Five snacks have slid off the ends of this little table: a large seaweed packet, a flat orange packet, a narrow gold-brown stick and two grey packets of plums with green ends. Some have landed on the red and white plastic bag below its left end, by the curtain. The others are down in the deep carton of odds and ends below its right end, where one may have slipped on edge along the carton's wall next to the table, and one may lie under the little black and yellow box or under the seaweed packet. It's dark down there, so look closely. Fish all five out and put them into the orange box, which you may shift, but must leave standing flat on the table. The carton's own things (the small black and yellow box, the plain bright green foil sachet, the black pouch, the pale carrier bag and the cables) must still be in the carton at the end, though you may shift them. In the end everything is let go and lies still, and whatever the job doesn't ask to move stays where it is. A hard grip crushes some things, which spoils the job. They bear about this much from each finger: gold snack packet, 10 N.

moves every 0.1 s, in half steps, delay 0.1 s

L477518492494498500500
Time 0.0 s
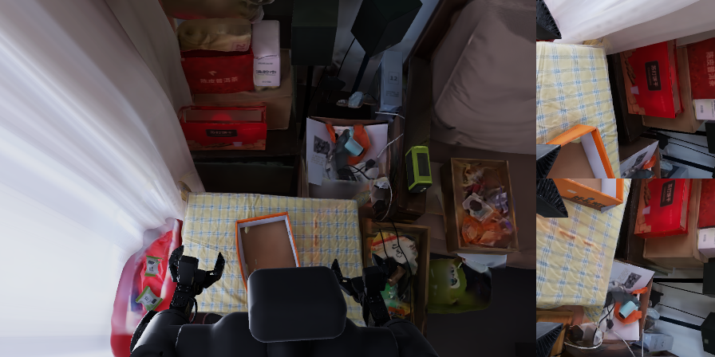C570 R568812308490557581599498514108e581740176 L456813313514557581598503481109e431742184

L457536483488496501500
L424558474482492501489
L407572467478490502489e459494513
L395578466476490504484e451498520
L393578466474492506488
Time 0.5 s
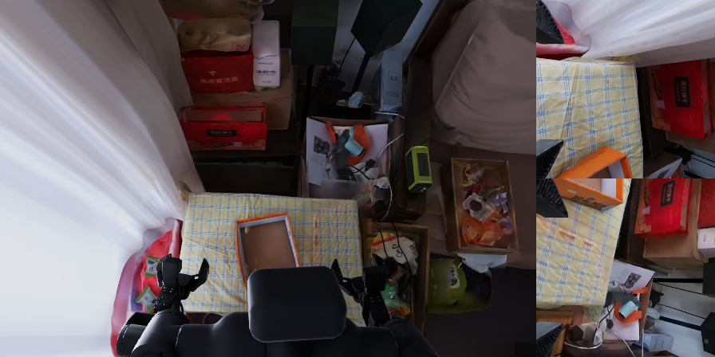C570 R568812308490557581599498514108e581740176 L441825307510568572599500487099e427742186

L395578468476490504488
L398576472480492502492
L400584475478490502488
L400588481476490504491
L420590504470488502493
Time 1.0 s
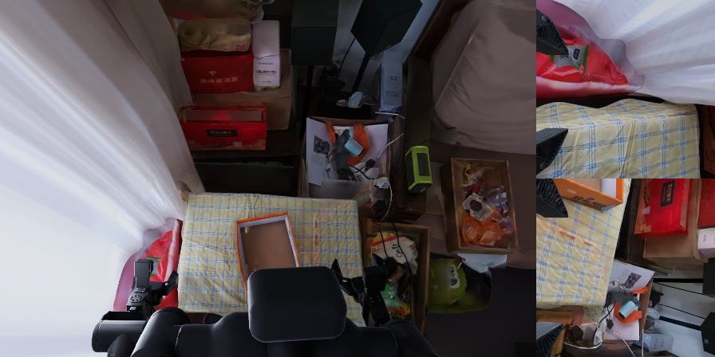C570 R568812308490557581599498514108e581740176 L416847299504583556600499495082e420747194

L435594519466486503500
L461574535476492500500
L472560534482494499500
L482544525490496501500
L488534521496498500500
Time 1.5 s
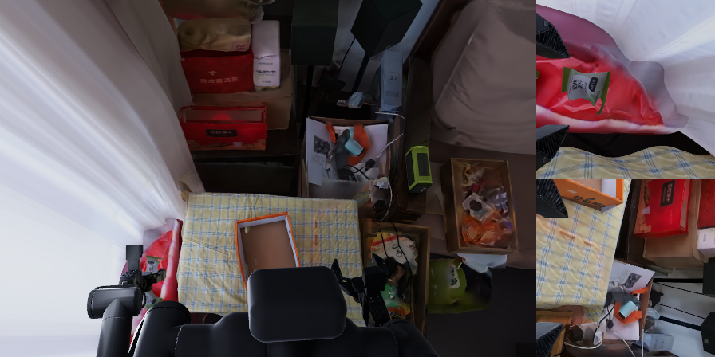C570 R568812308490557581599498514108e581740176 L403867302499593536600500503077e416758213

L493520509
L496506504
hold
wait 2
L500504504496506502500
L503510508492510505500
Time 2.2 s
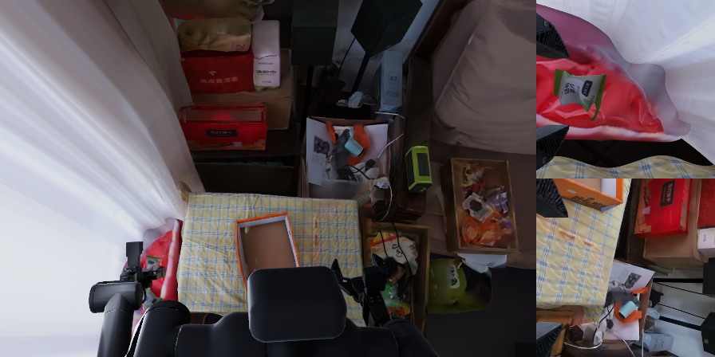C570 R568812308490557581599498514108e581740176 L402871304499594534600500503077e415760218

L503508508494510502500
L503510508494510502500
L500512506492512505500
L503510508492510503500
L500510506494508502500
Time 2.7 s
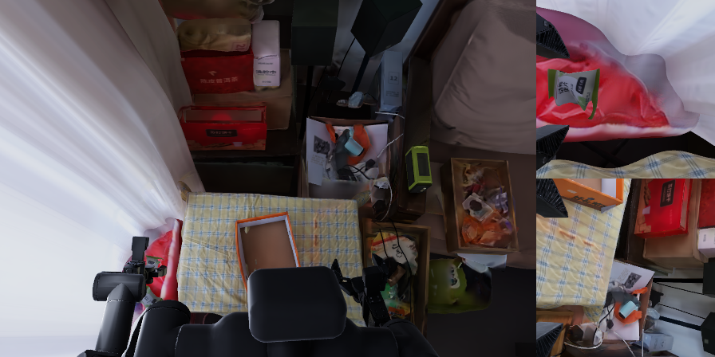C570 R568812308490557581599498514108e581740176 L402873305499596528600503494077e413761224

L500512506496506502500
L502510504496506502500
L500510504
L500512504
L500512504
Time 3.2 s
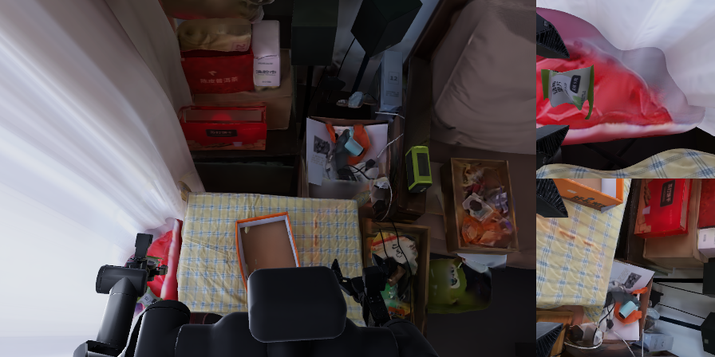C570 R568812308490557581599498514108e581740176 L402876307498597525599505489077e412761228

L502512504
L502514504
L504514502
L502512504
L502514504
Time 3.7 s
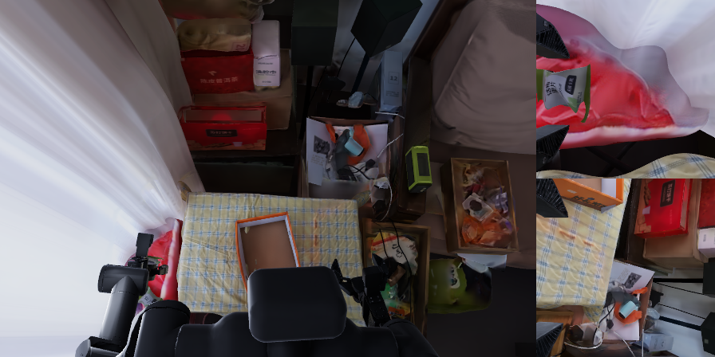C570 R568812308490557581599498514108e581740176 L402879307498597525599505489077e413762231

L502512504
L504510502
L502508502
L504506502500500498476
L504502500500500500476
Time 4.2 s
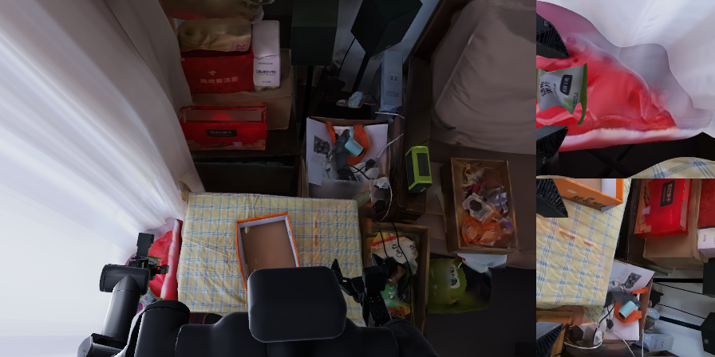C570 R568812308490557581599498514108e581740176 L402881308498597525599505489074e413763232

L500500500500500500482
L500500500500500500492
L504500500
L506498498
L506496498
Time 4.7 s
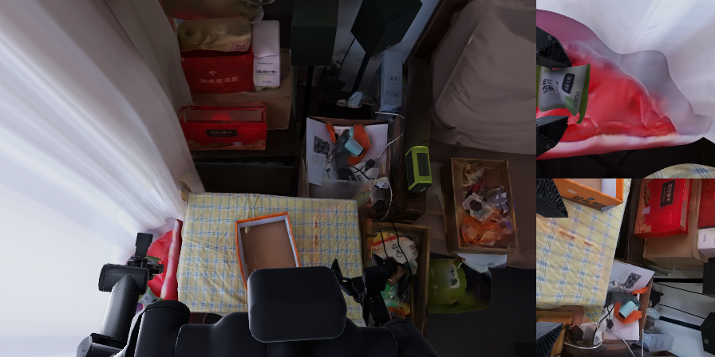C570 R568812308490557581599498514108e581740176 L400881308496597525599507488056e413763232

L504498498
hold
hold
L500498500500500500460
L500498500500500500460
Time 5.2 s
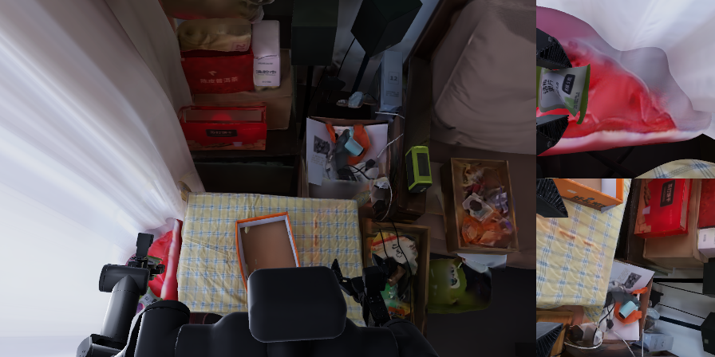C570 R568812308490557581599498514108e581740176 L401881308497597525599506488051e413763232

L498498500500500500460
L498498500500500500460
L498500500500500500460
L500500500
hold
L502476496
L501454492
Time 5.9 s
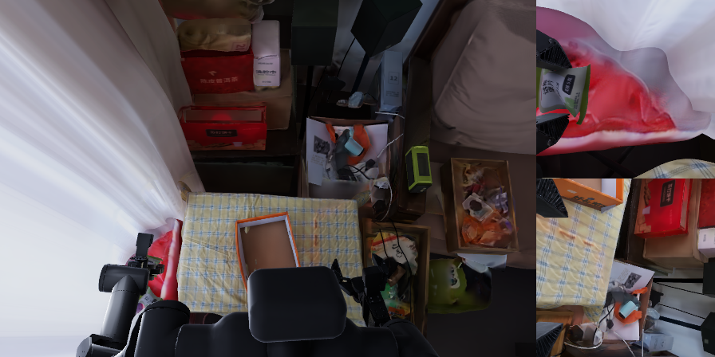C570 R568812308490557581599498514108e581740176 L401880307497597525599506488051e413762231

L509426489502498500490
L519408487504498500490
L533392487506498500490
L543384487506496500490
L568394499506496498490
